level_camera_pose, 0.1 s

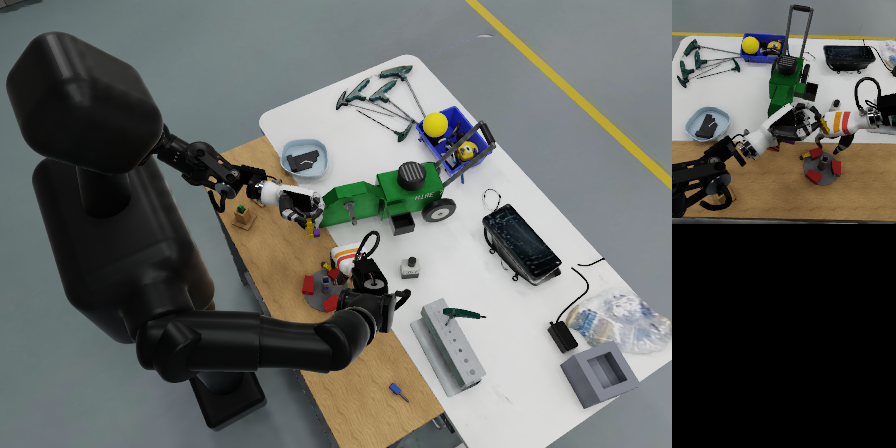R -4 1181 541, -50 86 -5, -12 -1 99, 33, tips -41 125 185, -43 179 203, -47 126 145, -65 132 133, -87 137 128. L -58 983 580, 28 -53 -81, 95 5 29, 9, tips 36 114 196, 39 160 207, 41 119 149, 61 124 139, 84 127 136. Camera 1270, 0 86 50, 100 0 0
R499795385450586495488499599033t500500500i500500500m500500500r500500500l500500500 L486746395528447419595505529009t500500500i500500500m500500500r500500500l500500500

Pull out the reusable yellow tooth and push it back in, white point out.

R499795385450586495488499599040t500501500i500499500 L486745395531444423595510531000
